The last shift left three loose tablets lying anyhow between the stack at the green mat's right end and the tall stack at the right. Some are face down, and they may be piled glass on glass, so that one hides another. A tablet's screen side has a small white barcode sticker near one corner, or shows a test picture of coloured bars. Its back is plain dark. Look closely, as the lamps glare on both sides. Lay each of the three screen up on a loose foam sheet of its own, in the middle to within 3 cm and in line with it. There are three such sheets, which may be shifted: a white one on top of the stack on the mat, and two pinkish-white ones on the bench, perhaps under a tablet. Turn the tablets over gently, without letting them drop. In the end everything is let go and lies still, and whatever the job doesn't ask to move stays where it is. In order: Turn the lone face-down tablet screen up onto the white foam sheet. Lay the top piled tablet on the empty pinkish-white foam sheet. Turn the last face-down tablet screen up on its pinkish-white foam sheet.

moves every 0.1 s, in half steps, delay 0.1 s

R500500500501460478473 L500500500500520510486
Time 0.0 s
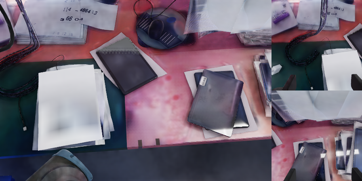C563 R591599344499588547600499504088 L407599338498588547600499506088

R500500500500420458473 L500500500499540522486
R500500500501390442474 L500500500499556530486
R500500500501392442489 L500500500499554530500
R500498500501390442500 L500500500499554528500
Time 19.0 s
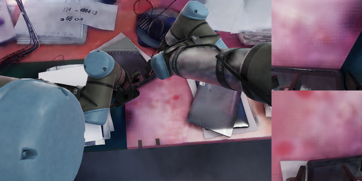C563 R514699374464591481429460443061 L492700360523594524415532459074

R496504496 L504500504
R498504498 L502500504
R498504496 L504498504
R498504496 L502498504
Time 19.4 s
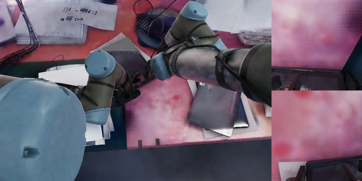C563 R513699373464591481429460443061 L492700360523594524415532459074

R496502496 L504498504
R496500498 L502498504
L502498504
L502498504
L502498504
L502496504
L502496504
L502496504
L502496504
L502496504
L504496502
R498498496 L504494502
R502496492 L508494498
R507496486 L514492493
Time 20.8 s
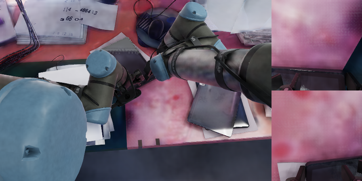C563 R513700373465592481428460443061 L493700360523594524414531459074

R513496481 L521492485
R517496477 L525494481
R519496475 L525494479
R519496475 L525494481
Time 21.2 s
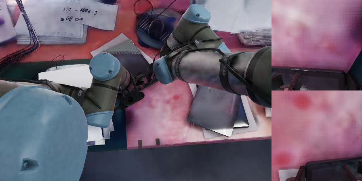C563 R516700370465592481428460443061 L496700357523594524414531459074

R517498475 L525494479
R519498475 L527494479
R519498475 L527494479
R515496479 L521494485
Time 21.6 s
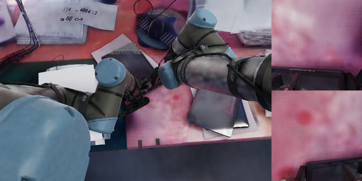C563 R520700365465592481428460443061 L500700353523594524414531459074

R513496479 L521494485
R515496479 L521494483
R519498475 L527494479
R519498475 L527494479
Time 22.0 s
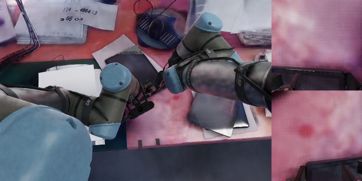C563 R523700362465592481428460443061 L503700349523594524414531459074

R515498479 L521494485
R513496481 L521494485
R515496479 L521494485
R515496479 L523494483
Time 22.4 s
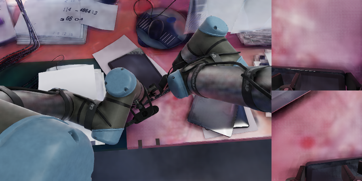C563 R527700358465592481428460443061 L506700346523594524414531459074

R511492485 L517490489
R506490490 L512486495
R502482494 L508478498
R498476496 L504472502
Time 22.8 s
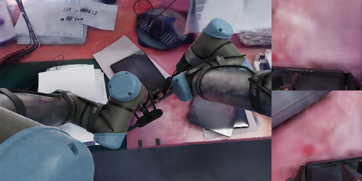C563 R529699356465592481428460443061 L509699343523594524414531459074

R496462500 L502460506
R494454504 L500452510
R492448506 L499446512
R492450508 L497446514
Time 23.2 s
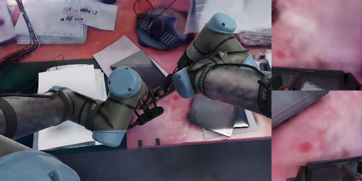C563 R529692356465592481428460443061 L509693343523594524414531459074

R492450510 L497446514
R489450511502500502500 L495446516
R489450511504500504500 L495446518506500500500
R487452511506500504500 L493448518508500502500
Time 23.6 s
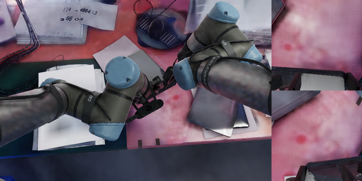C563 R528684358464592481428460443061 L508685345523594524414531459074

R487452513508500506500 L493450520510500502500
R485454515508500506500 L493450520508500504500
R485454517510498506500 L493450524510500504500
R483454519510498506500 L491450526510500504500
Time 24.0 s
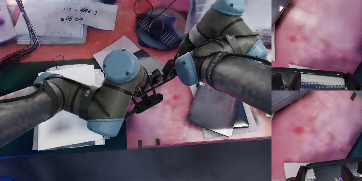C563 R526676360462591485429461441061 L506677348520594528414531460074

R483454519512498509500 L491452526512502505500
R483456521512500509500 L489454525512502505500
R481456521511500511500 L487454527514502505500
R481458523512500509500 L487456527512500505500
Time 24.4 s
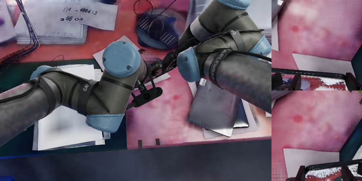C563 R524669364458590491431462438061 L504669352517593534412530462074

R479460525514500509500 L487456529512500507500
R479460525514500509500 L486458531512500507500
R479462527514500509500 L484458531514500507500
R479462527512498509500 L484460533512500505500
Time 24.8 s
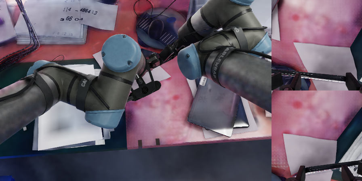C563 R521662369454589499433464435061 L501663356513591540411528464074

R477464529512498509500 L482460535512500505500
R474466531510498508500 L482464535510502504500
R474470531510500508500 L482464535512502505500
R474470533508500506500 L482464537510500504500
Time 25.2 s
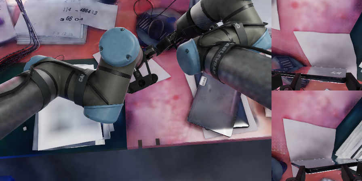C563 R518657374450586504435465432061 L497657362509589545410527466074

R477474527508500506500 L484468535508500502500
R477478525506500504500 L484474531506500502500
R479484521504500504500 L487480527
R479482523 L489480527506500500500
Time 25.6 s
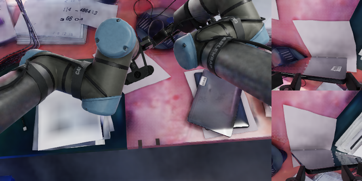C563 R514653379447584509435466431061 L494653367507587549409526467074

R479484523502498502500 L489480527
R479484521 L489482527
R479486521502498502500 L487480529502502500500
R479486521 L489482527
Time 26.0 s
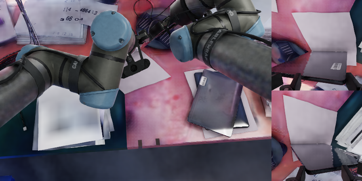C563 R512650384446584510436467431061 L491650372507586550409526467074

R481488521 L489484525
R483490515 L493488520
R485492511 L493488518
R485490511 L495488516
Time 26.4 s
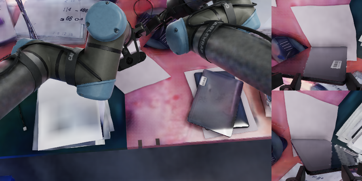C563 R509648388446584510436467431061 L489648376507586551409526467074

R486490509 L495488514
R490478506 L497476512
R490468504 L500462510
R492454502 L502448508
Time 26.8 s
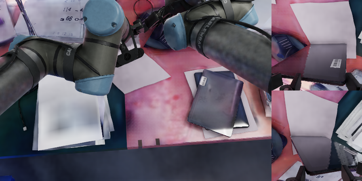C563 R508646389446584510436467431061 L487646377506586550409526467074

R494450500 L504446504
R494464496 L504464502
R494482498 L504480502
R494494498 L504494502
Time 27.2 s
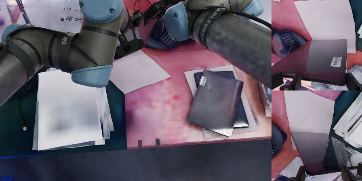C563 R508640390446584510436467431062 L487640378506586550409526467074

R494494498 L504494502
R494496498 L504494502
R494496496 L504494502
R494496496 L504494502
R494496496 L504494502
R494488490 L504486494
R495482482 L505480486
R497472472 L505470476
R498468466 L505468472
R498464462500502502500 L506466468
